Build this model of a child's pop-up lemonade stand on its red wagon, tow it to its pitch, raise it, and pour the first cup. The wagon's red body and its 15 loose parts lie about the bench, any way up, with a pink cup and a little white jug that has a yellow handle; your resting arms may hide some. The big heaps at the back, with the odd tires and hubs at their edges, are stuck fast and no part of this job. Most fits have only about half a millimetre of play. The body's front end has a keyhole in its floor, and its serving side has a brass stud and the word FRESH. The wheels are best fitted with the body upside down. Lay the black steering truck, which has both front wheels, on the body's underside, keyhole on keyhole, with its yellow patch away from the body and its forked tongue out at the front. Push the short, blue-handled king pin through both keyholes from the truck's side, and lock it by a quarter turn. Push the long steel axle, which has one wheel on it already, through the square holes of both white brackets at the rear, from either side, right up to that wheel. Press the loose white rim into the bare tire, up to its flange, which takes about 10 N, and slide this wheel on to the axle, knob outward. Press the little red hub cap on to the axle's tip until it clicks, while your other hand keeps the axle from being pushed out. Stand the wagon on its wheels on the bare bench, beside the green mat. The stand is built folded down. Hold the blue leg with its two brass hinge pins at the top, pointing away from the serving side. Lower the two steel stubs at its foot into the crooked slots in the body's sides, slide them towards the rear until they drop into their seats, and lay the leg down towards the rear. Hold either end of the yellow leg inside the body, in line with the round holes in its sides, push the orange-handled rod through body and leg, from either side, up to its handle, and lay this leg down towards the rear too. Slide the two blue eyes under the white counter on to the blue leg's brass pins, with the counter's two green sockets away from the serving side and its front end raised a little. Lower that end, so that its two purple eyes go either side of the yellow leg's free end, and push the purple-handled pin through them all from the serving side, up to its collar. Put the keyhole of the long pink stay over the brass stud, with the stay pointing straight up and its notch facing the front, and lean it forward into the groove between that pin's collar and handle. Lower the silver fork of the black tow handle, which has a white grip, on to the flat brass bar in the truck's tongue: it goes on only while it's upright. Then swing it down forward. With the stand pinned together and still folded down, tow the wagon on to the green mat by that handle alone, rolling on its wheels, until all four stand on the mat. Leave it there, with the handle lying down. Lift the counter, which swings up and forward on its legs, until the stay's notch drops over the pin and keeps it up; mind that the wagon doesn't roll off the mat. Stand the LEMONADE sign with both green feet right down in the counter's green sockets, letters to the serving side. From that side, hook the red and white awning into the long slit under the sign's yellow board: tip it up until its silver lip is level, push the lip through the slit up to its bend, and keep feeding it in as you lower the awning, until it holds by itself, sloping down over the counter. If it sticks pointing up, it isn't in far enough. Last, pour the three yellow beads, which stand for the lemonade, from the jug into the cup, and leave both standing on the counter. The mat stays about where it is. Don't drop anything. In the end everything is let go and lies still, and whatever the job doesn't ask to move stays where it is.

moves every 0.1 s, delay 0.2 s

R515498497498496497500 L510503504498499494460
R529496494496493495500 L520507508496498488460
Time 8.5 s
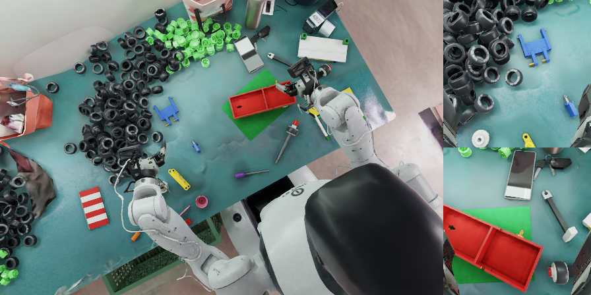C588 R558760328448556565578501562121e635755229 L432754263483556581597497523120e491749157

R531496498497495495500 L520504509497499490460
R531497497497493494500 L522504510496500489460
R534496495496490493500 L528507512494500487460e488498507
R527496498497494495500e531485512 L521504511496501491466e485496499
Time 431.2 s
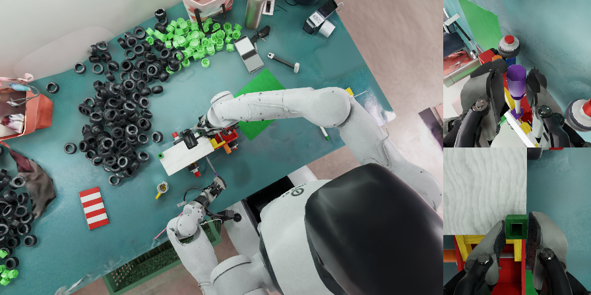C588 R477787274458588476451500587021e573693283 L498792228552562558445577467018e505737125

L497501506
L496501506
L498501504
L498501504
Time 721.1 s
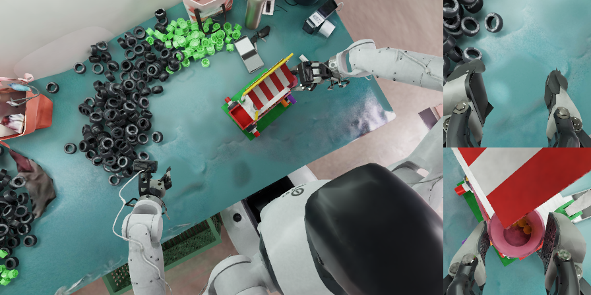C588 R559762319421560487484500599053e650667288 L444755242502577564600500497056e458700123

R493501497
R495502498
R498501499
hold
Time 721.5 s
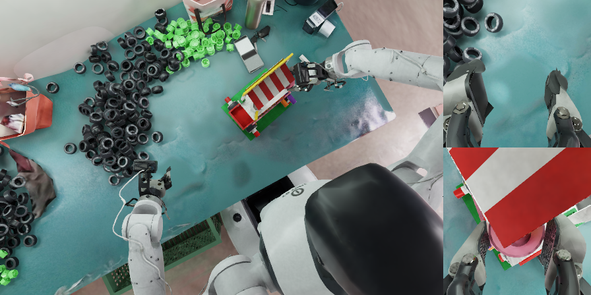C588 R557763318421560487484500599053e648667289 L444755242502577564600500497056e458700123

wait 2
R500502500500500499490
R500504500
R500505500
R500505500
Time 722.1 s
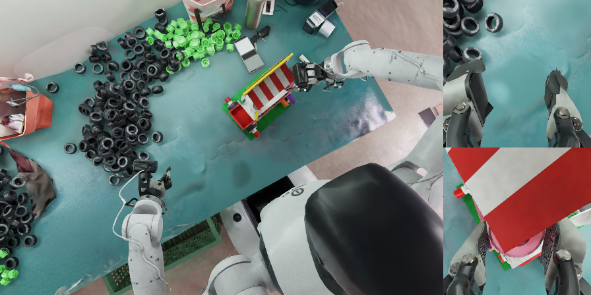C588 R557764318422561487484500599053e647667289 L444755242502577564600500497056e458700123

R500504500
R500505500
R500500500
R500500500
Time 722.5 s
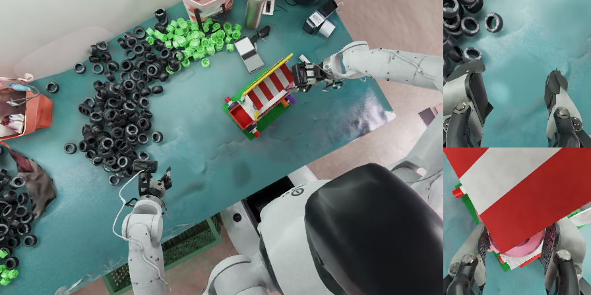C588 R556765318421560487484501599053e647668290 L444755242502577564600500497056e458700123

hold
hold
hold
hold
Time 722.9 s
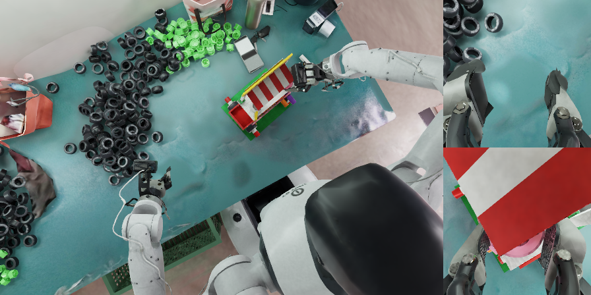C588 R556765318422561487484500599053e646668290 L444755242502577564600500497056e458700123

R501501500500500501514
R501501500500500501514
R500501500500500500512
hold
hold
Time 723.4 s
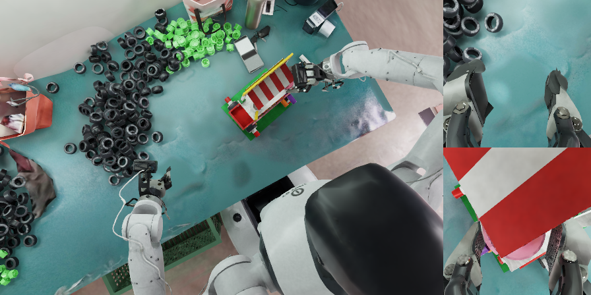C588 R556765318421561487484500599066e646668290 L444755242502577564600500497056e458700123

hold
hold
hold
hold
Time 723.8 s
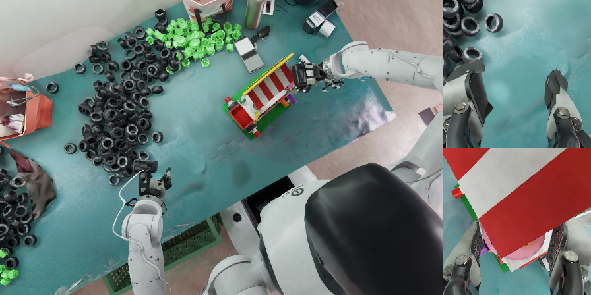C588 R556765318422561487484500599066e646668290 L444755242502577564600500497056e458700123

hold
hold
hold
hold
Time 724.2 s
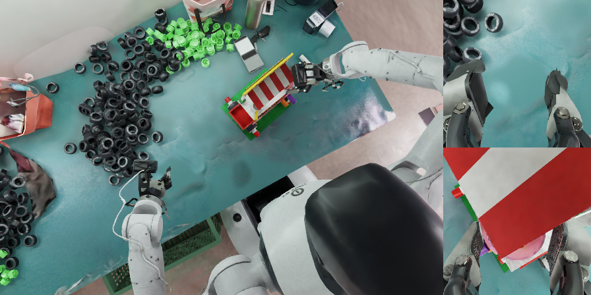C588 R556765318422561487484500599066e647668290 L444755242502577564600500497056e458700123

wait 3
R515498502
R530496505
R525496506
R524493505499503502500
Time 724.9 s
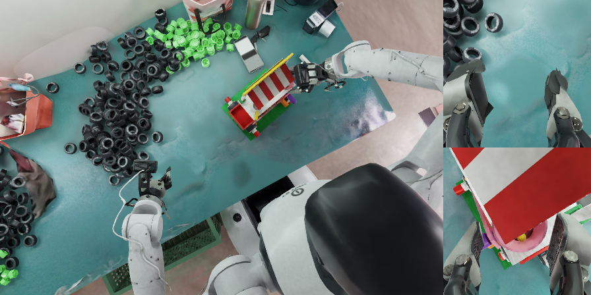C588 R562765318422561486483501598066e650668288 L444755242502577564600500497056e458700123

R531491503498504503500
R533492503499505502500
R523488500497509505500
R516485496495513508500
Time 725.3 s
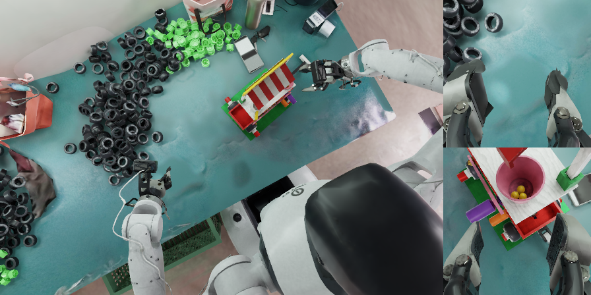C588 R574762320420559489487502599066e660670281 L444755242502577564600500497056e458700123

R512487494493514510500
R508487495493514510500
R508488496494514510500
R508488495494513511500
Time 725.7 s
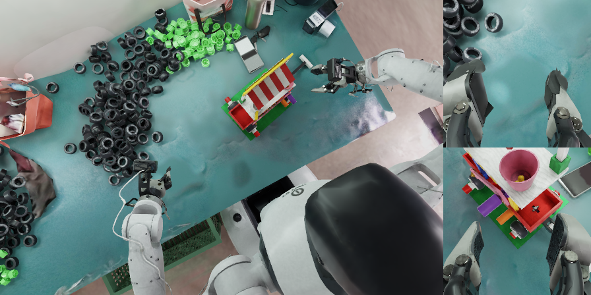C588 R579758318412548500506511599066e670672272 L444755242502577564600500497056e458700123

R509490494493512510500
R510491494492512510500
R510492494492511511500
R510493494492511511500
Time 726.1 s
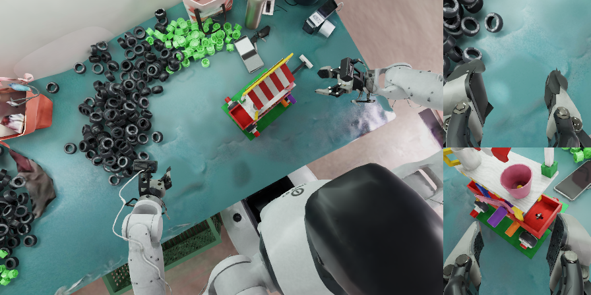C588 R583753317407534514522522595066e673669268 L444755242502577564600500497056e458700123

R510492494492511511500
R510491494492510512500
R510491494492509512500
R510492494492509512500
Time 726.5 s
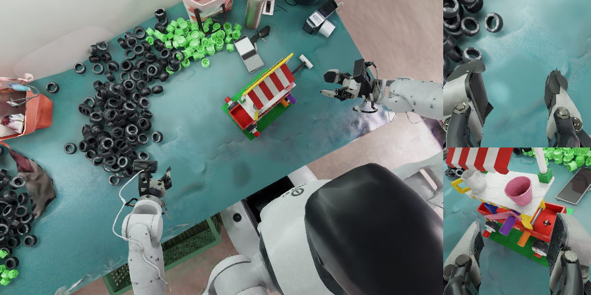C588 R587749315405519525531537587066e673667267 L444755242502577564600500497056e458700123

R512489492491509513500
R515486490491508514500
R510492494495505508500
R503499498e497498503
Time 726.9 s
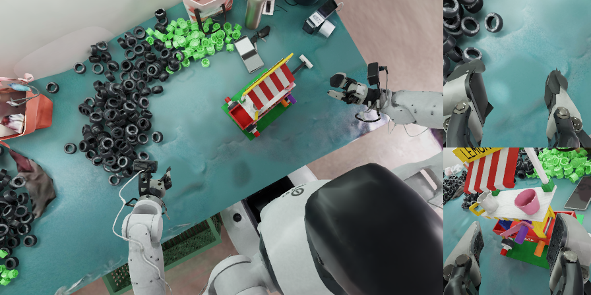C588 R592743312407504536532554578066e673667267 L444755242502577564600500497056e458700123

Re497498503
hold
hold
hold
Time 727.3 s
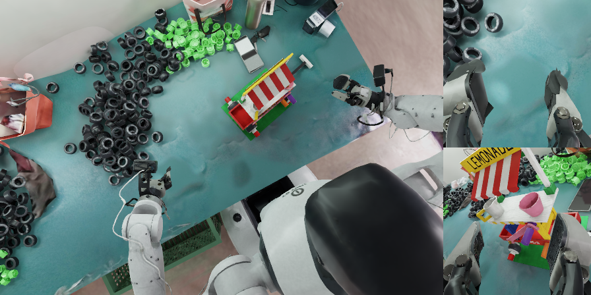C588 R593743311407503537533555577066e673666267 L444755242502577564600500497056e458700123

hold
hold
hold
hold
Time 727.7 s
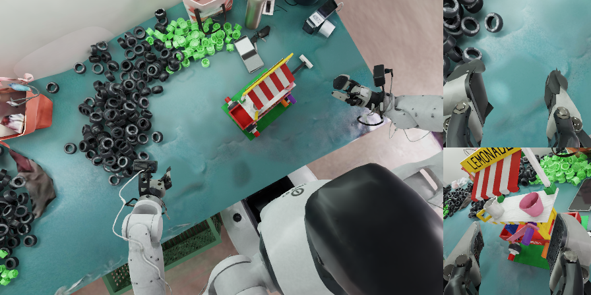C588 R593743311407503537533555577066e673666267 L444755242502577564600500497056e458700123

hold
hold
hold
hold
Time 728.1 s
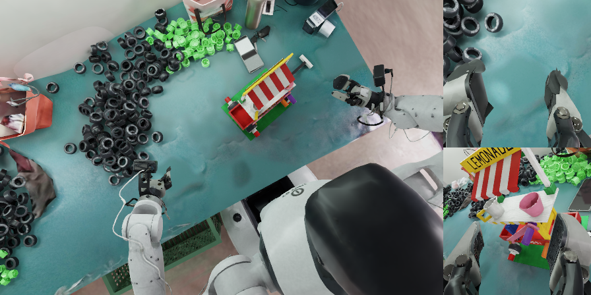C588 R593743311407503537533555577066e673666267 L444755242502577564600500497056e458700123

hold
hold
hold
hold
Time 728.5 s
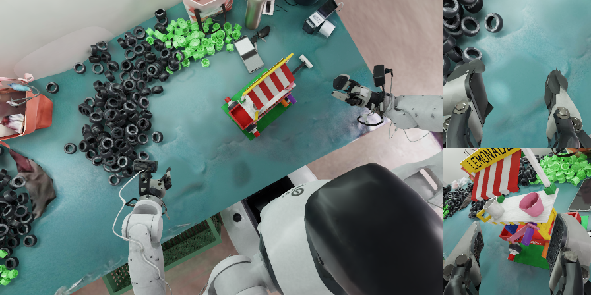C588 R593743311407503537533555577066e673666267 L444755242502577564600500497056e458700123

done
